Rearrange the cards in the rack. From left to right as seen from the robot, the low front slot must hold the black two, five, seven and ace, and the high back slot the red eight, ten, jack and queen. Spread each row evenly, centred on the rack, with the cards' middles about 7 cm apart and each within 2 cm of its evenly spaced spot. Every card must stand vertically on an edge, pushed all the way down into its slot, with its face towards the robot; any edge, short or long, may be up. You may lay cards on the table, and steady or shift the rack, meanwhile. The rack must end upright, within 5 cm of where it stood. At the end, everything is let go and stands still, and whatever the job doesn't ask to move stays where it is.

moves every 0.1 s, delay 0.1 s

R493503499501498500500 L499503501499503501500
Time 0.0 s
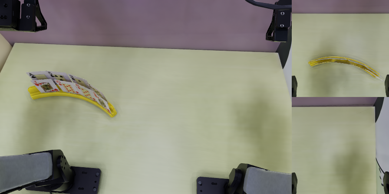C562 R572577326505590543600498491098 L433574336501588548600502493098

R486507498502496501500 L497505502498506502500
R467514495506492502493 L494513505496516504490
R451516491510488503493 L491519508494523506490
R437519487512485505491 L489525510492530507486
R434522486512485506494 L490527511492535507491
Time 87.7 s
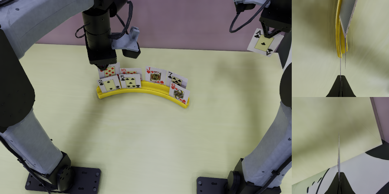C562 R574599347512599505551490586001 L466619338487599495524499403001

L501498500
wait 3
L502502502
L503504504
L502506504
L502508502498501500500
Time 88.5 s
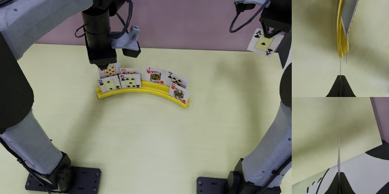C562 R574599347512599505551490586001 L467619339488599497524500403001

L501511501496501501500
L500513500495501502500
L500514500494501502500
L500515500494501502500
L500513500495501502500
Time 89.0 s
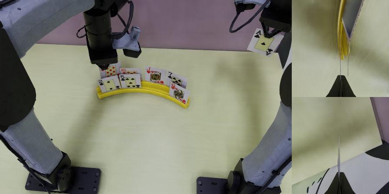C562 R574599347512599505551490586001 L467620339487599496524499403001

L500511500496501501500
L500509500496501501500
L500509500496501501500
L500509500497501501500
L500509500497500501500
L500507500
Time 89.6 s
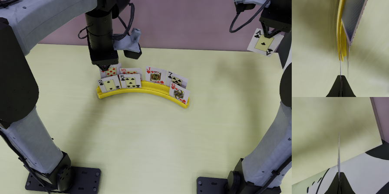C562 R574599347512599505551490586001 L467622339486599494524497403001

L500504500
hold
hold
hold
L499501500500500497500
L498503500501500493500
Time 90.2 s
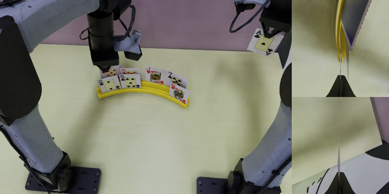C562 R574599347512599505551490586001 L467623340486599493524496403001

L497503498502500491500
L496500497502499490500
L497497496501499491514
L498497496501499493512
L503489496502502494510
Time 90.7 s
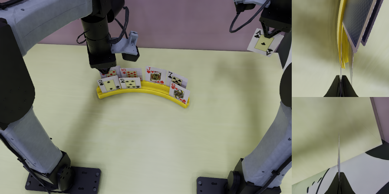C562 R574599347512599505551490586001 L466626340493600494523496403012

L507478495504504494500
L527472494505512494505
L546471493505519494500
L566476493505526494505
L574484492503528495500
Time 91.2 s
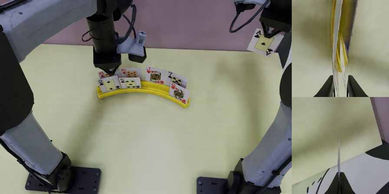C562 R574599347512599505551490586001 L478620338497600500504500400018

L576492491500529497505
L576495491499530498500
L573494492499529497505
L571493492500528497500
L554493493500522497500
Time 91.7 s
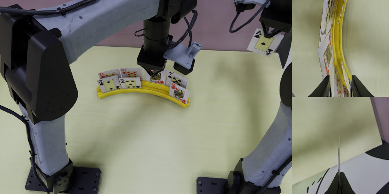C562 R574599347512599505551490586001 L508619334497600500464499407026

L540494495500517497500
L521494497499509497500
L511494499499504497500
L505495498499502498500
L505495498
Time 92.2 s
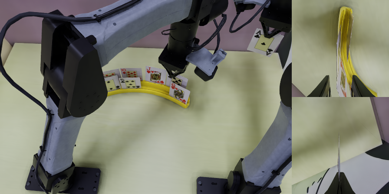C562 R574599347512599505551490586001 L517619334497600501452499412026

L505495498
L505495498
L504496497
L503498497
L501499498
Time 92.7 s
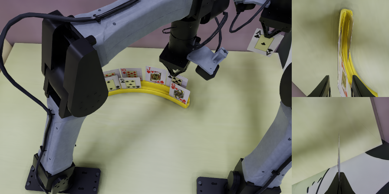C562 R574599347512599505551490586001 L518618333499600500451500413026

hold
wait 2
L500506501
L500512501500499500500
L498520500
L496525497
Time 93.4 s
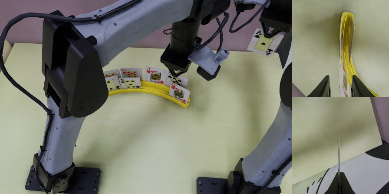C562 R574599347512599505551490586001 L519620334500600500451500413026

L495520497
L495513497
L496507498
L496504498
L496502498
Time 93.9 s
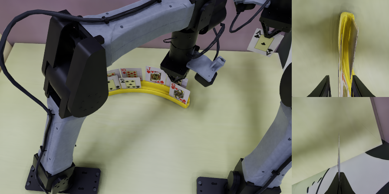C562 R574599347512599505551490586001 L519626333499600499451499413026

L496501498
L497499499
L499496500
L499495500
L499495500
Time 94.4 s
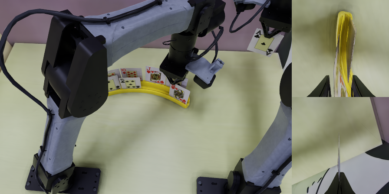C562 R574599347512599505551490586001 L518627333498600498451497413026

L500496501
hold
hold
L500500501500499500480
L500500501500499500480
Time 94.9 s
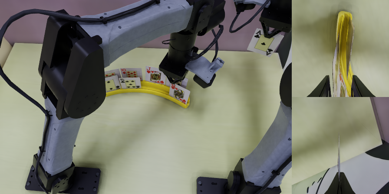C562 R574599347512599505551490586001 L518626333498600499451498413014

L501500501500499500486
hold
hold
hold
hold
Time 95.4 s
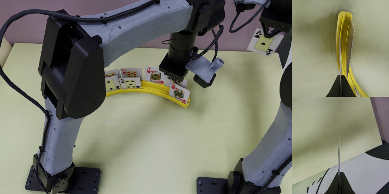C562 R574599347512599505551490586001 L518626333498600499452498412001

L501492501
L501484501
L501465501
L501452501501501499500
L501449501505501494500
L499455499507501491500
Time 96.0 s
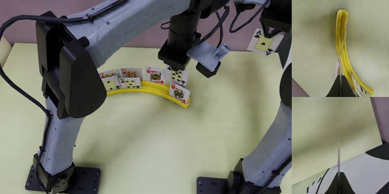C562 R574599347512599505551490586001 L518609333502600502452503412001

L489474491504499496500
L483481487503496500500
L470507488499490509500
L461532492496484517500
L461551504497482517500
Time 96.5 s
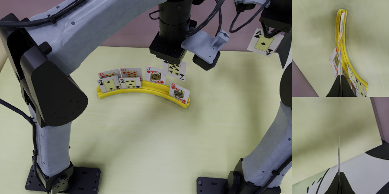C562 R574599347512599505551490586001 L511605328500600502458502409001

L465556515501482514500
L474545521503486509500
L481534519503491507500
L490522514502496505500
L491520508500498505500
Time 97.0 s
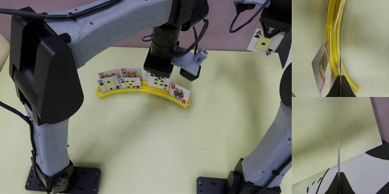C562 R574599347512599505551490586001 L506621333492600503472501404001

L491518506500498505500
L491518505499499506500
L490516504499499506500
L490515504499499506500
L490515504499499506500
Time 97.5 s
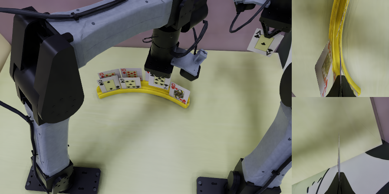C562 R574599347512599505551490586001 L506622333492600504472501404001

L490515504499499505500
L492512504499499504500
L495506502499499503500
L498502501
hold
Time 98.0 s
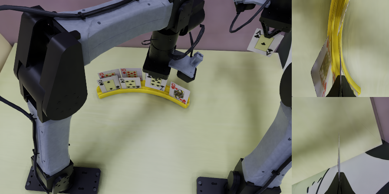C562 R574599347512599505551490586001 L504626334488599502473499404001

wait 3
L502501501
L503503502
L502505502
L501506501499500501500
L501507501
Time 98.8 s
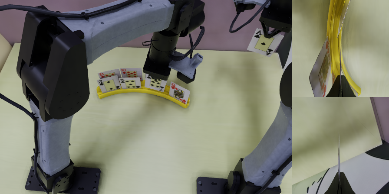C562 R574599347512599505551490586001 L504627334487599502473498404001

L501508501499500501500
L501507500499500501500
L501507500
L501507500499500501500
L500507500
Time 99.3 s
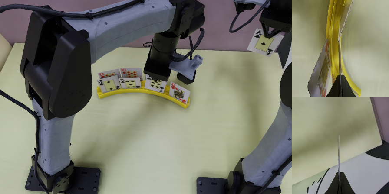C562 R574599347512599505551490586001 L504628335486599501473497404001

L500507499
L500506499
L500506500
L500506499
L500505499
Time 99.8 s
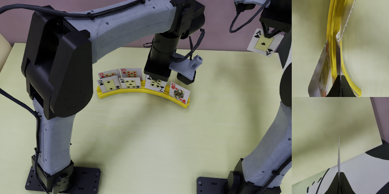C562 R574599347512599505551490586001 L504630335485599500473496404001

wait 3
L500498500
L500498500
L501498500
L500498500
L500498500
L500498500
L500498500
L500498502499500497500
L499499503498500494500
L498500502498500491500
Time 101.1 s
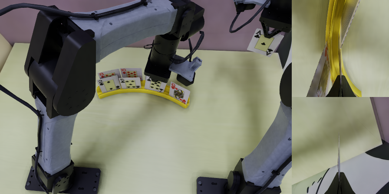C562 R574599347512599505551490586001 L503632336485599500474496403001

L499499499497501490500
L500498496496502492514
L501498496497502494512
L502490496498502495508
L502480495500502495500
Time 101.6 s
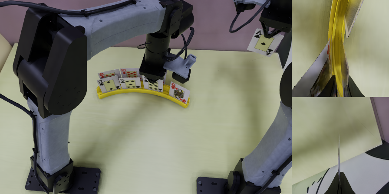C562 R574599347512599505551490586001 L502633336492600497475495403012

L502464495502502494500
L502452495503502493500
L516457494502507491506
L529467491502512490506
L545480482499520490510
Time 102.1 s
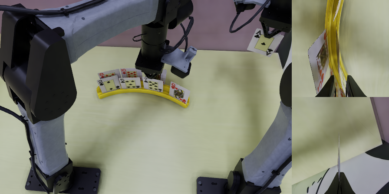C562 R574599347512599505551490586001 L502621335497600499472498404017

L557487472497527490508
L554493474496525491507
L541500478495520494500
L524501486496513497500
L515499492497508497500
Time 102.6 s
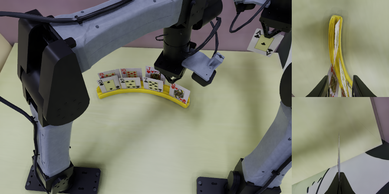C562 R574599347512599505551490586001 L517618328505600498450500414027

L511499493497505498500
L510499494497504498500
L510499494498504498500
L510500494498504498500
L508500495498503499500
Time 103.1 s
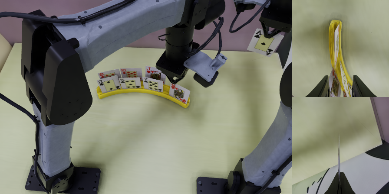C562 R574599347512599505551490586001 L519618327506600496447500415027

L506500496
L503500498
hold
hold
hold
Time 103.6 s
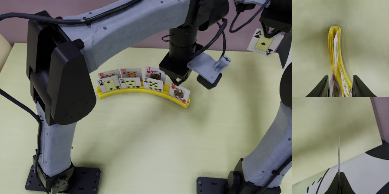C562 R574599347512599505551490586001 L520618326506600495445499416027

hold
L501506504
L503512507501498500500
L502523506
L500531504
L494536499498498503500
L492534497498498503500
L492527498498498503500
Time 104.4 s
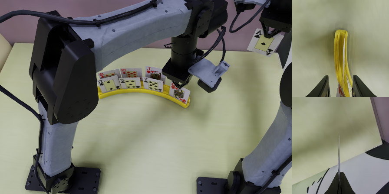C562 R574599347512599505551490586001 L523627328509600496445502416027

L492521498498498503500
L494513499499498502500
L494511499
L494509499499498502500
L494508499
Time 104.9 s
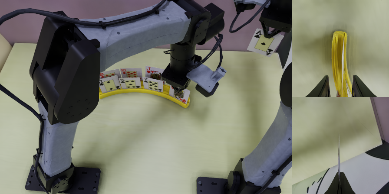C562 R574599347512599505551490585001 L522630328508600496445501416027

L494508499
L494508499
L495506500
L497503500
L498501501
